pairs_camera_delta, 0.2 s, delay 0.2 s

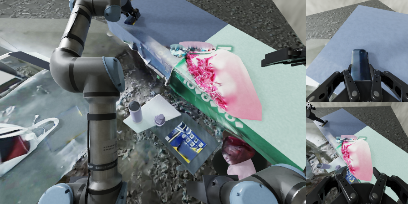R 368 -115 428, -2 -4 100, 100 -2 2, 87. L -132 -543 922, 21 -2 98, 91 37 -19, 62. Camera 917, 0 -46 -89

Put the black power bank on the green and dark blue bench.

R: grip=+1 | L: position x=-1 y=+1 z=+2 rotation rx=+0.2 ry=+0.0 rz=+0.0 grip=-40
